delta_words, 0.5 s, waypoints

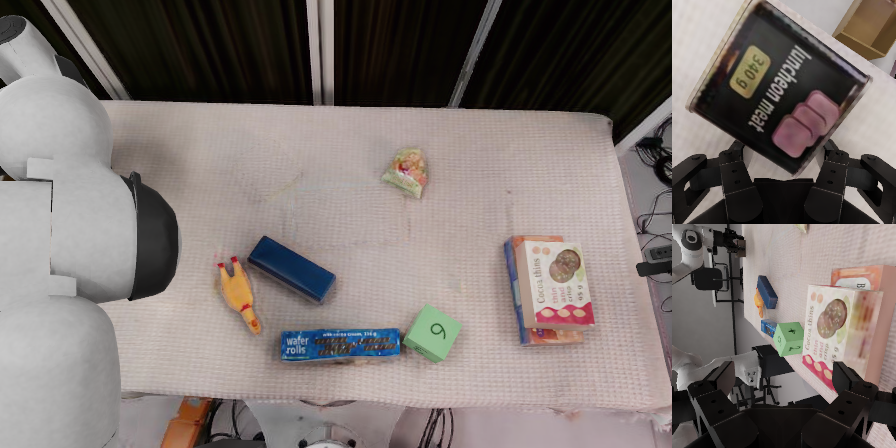R 475 671 200, -90 44 -7, 44 90 3, 85. L -478 846 483, -3 100 -4, -48 2 88, 55. Camera 868, 1 93 36, 100 -1 0

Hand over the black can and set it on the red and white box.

R left 4 up 16 away 5 cw 2 tipleft 1 open 1 L left 7 up 2 near 14 tipaway 2 ccw 1 tipright 2 close 1
